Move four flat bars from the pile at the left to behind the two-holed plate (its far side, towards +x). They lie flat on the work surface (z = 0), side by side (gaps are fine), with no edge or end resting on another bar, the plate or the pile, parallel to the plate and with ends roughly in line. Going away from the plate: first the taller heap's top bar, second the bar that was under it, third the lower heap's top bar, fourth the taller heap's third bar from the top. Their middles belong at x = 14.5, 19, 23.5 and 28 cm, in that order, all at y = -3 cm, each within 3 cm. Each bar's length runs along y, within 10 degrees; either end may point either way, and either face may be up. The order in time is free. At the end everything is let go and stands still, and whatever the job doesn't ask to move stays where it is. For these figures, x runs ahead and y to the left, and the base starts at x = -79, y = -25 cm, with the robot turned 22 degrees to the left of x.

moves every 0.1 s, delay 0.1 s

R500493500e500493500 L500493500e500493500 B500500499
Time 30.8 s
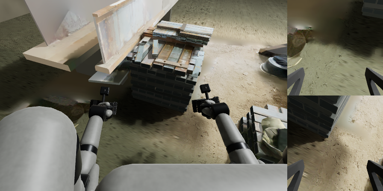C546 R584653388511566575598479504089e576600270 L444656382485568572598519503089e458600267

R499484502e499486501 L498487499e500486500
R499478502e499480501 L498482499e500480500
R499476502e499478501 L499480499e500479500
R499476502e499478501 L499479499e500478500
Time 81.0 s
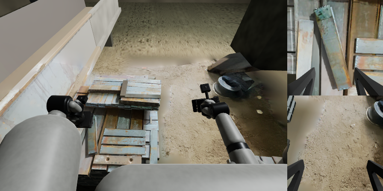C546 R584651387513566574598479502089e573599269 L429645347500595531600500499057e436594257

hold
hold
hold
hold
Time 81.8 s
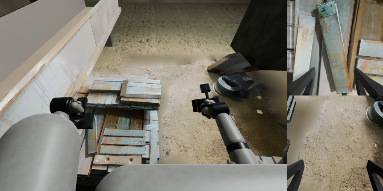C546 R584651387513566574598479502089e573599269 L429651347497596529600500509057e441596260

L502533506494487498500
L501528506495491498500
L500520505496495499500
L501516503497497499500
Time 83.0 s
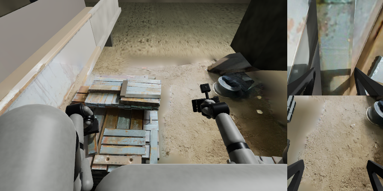C546 R584651387513566574598479502089e573599269 L429671349495598518596500527057e452598271

hold
hold
hold
hold
L499499500500500500468
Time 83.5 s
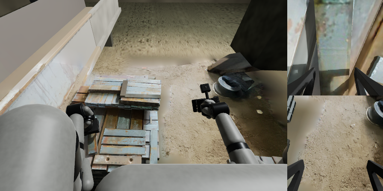C546 R584651387513566574598479502089e573599269 L429671349496598518596500527057e452598271

L499499500500500500468
L499499500500500500482
L499499500500500500485
L500499500500500500484
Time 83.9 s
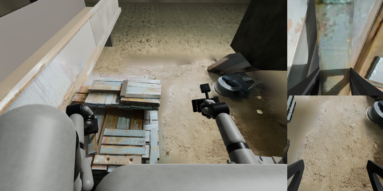C546 R584651387513566574598479502089e573599269 L429671349496598518596499527042e452598271

L500499500500500500484
L500493500
L500487500
L505485502500507500490
L511482508501514500490
L518484513501524500490
L521485515502530501490
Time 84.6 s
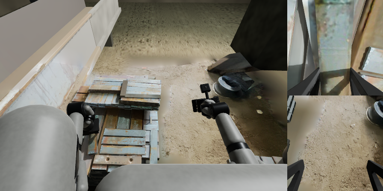C546 R584651387513566574598479502089e573599269 L433668348499599516599499513042e448596270

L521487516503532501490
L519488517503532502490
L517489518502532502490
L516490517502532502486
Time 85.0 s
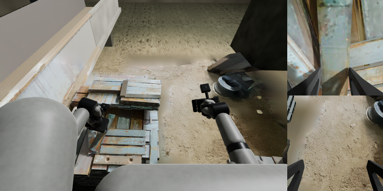C546 R584651387513566574598479502089e573599269 L448665355510598517592497461023e434584274

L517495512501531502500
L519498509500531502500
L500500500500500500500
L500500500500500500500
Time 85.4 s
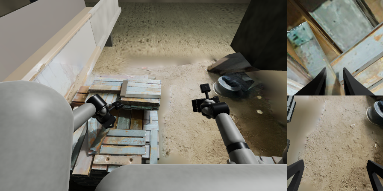C546 R584651387513566574598479502089e573599269 L454665358514598514575499433025e431575280

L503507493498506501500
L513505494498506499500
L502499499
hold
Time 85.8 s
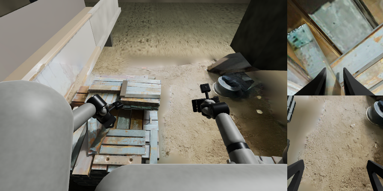C546 R584651387513566574598479502089e573599269 L455665358515598514573499431025e431575281

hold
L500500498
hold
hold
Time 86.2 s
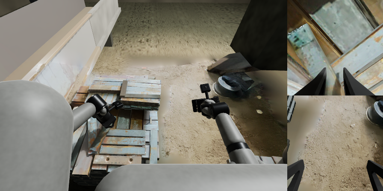C546 R584651387513566574598479502089e573599269 L455665358514598513573499431025e431575281

L497500497499495501533
L493500495499490501533
L489500493499484502520
L491500490499481503500
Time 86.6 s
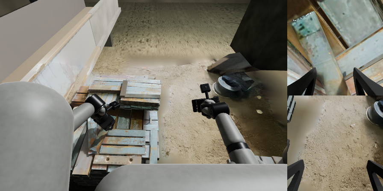C546 R584651387513566574598479502089e573599269 L449665356508599513582501442057e432577279

L492503489498480503500
L493506488498480502500
L496509490498484501500
L499511492499489500500
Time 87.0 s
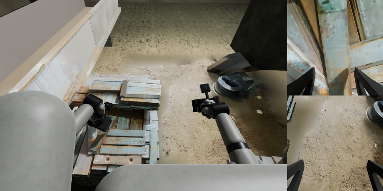C546 R584651387513566574598479502089e573599269 L444666353500599513593504464057e435584276

L502511497500494500500
L501512497
L501510498
L500507500e499496504
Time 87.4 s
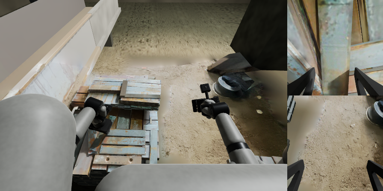C546 R584651387513566574598479502089e573599269 L445670351499599512596504472057e438587275

L500504501e498495504
L501502501
L497499503
L498500501
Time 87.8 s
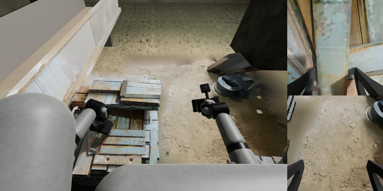C546 R584651387513566574598479502089e573599269 L445672351500599512596504472057e438587276

L499500501
hold
hold
hold
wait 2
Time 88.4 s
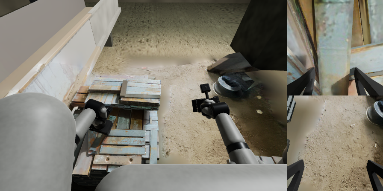C546 R584651387513566574598479502089e573599269 L445672352499599512596504472057e438587276

hold
L500497500
L500496500
L500497500500500500468
L499498499499500499468
L499499499499500499481
L500497501500500500484
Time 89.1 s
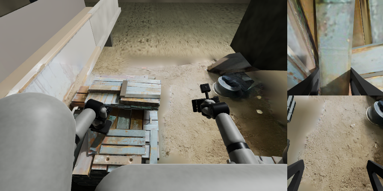C546 R584651387513566574598479502089e573599269 L445672351499599512596504472042e438587276

L501496502500500500484
L500498501500500499484
L500492501
L500485502
L505482504505507496490
L510481510510513492490
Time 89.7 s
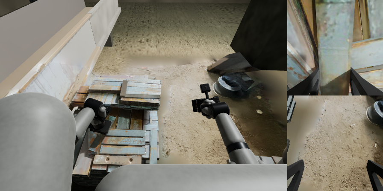C546 R584651387513566574598479502089e573599269 L445670350501599511595502470042e436585276

L514487510507522495490
L518492509502528499490
L520492515501530500490
L517488524503529501490
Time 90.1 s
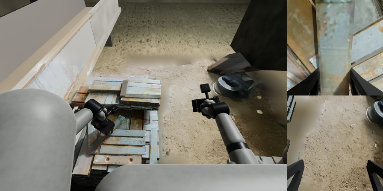C546 R584651387513566574598479502089e573599269 L456668351515598511577496436042e430577277

L514488526504529502490
L519491522503530501490
L525493518502531499490
L527494517501531499490
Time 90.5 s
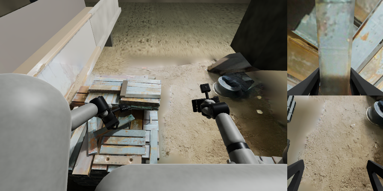C546 R584651387513566574598479502089e573599269 L461666358517598508548499412042e431570284

L526497518501530500490
L527498520502530500490
L525502516502524499490
L520506511501518499490
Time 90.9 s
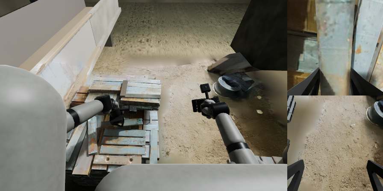C546 R584651387513566574598479502089e573599269 L470667363519598500507499400042e437568291

L511507506500509499490
L505504506
L503501506
L505500504
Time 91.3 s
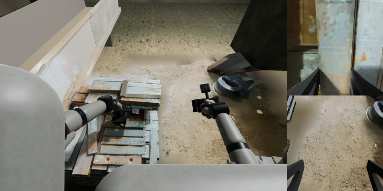C546 R584651387513566574598479502089e573599269 L471671364519598497496498400042e442570294

L506499503
L505498504
L503497504
L503497504
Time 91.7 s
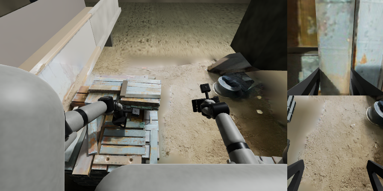C546 R584651387513566574598479502089e573599269 L472672364519598497496498400042e443570294

L503497504
L503497504
L503497503
L501498501
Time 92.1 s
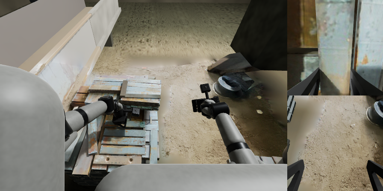C546 R584651387513566574598479502089e573599269 L472672364519598498496498400042e443570294

L500498501
L501498501
L500502499
L500505497
L500507496
L500508497
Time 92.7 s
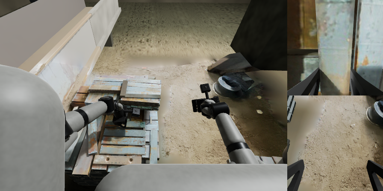C546 R584651387513566574598479502089e573599269 L473673364520598498495499400042e444571294

L501506497
L500504496
L498504495500500501514
L500503496500500500505
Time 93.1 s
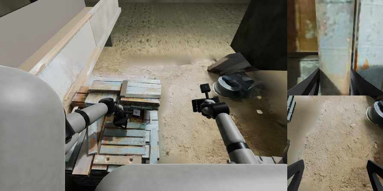C546 R584651387513566574598479502089e573599269 L473674364520598498495499400042e444572294

L500502496
L499504494
L498504494
L498504494
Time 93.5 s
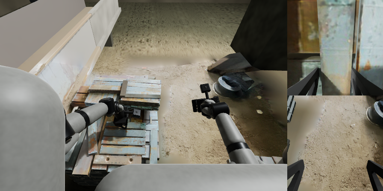C546 R584651387513566574598479502089e573599269 L474674364520598499495500400046e444572294

L497503496
L498496496
L499488496
L500469495500500499512
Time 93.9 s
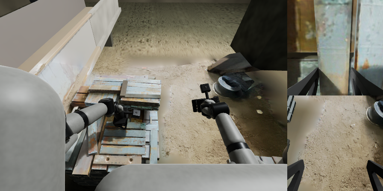C546 R584651387513566574598479502089e573599269 L474673363520598499495500400046e442570293

L499454493500500499512
L494451490500500498507
L491455486500500497500
L491463480499499497500
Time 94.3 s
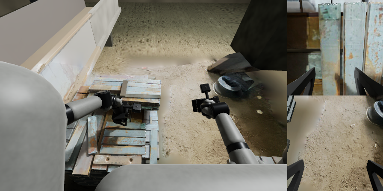C546 R584651387513566574598479502089e573599269 L475656360525597500494501400057e431562289

L494468479498499497500
L495475485499500497500
L496478491
L497488495
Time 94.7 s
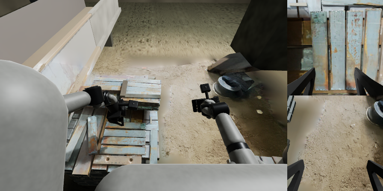C546 R584651387513566574598479502089e573599269 L474645352529596498494500400057e423553284

L500495499
L500499500
hold
hold
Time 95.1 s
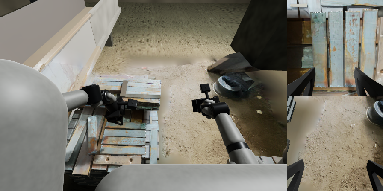C546 R584651387513566574598479502089e573599269 L473643352529596498494500400057e421551283

hold
hold
hold
hold
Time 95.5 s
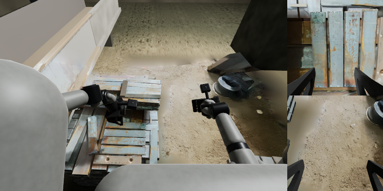C546 R584651387513566574598479502089e573599269 L473643351529596498494500400057e421551283

hold
hold
hold
hold
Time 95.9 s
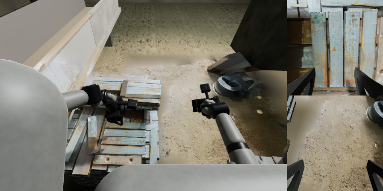C546 R584651387513566574598479502089e573599269 L473643352529596498494500400057e421551283

hold
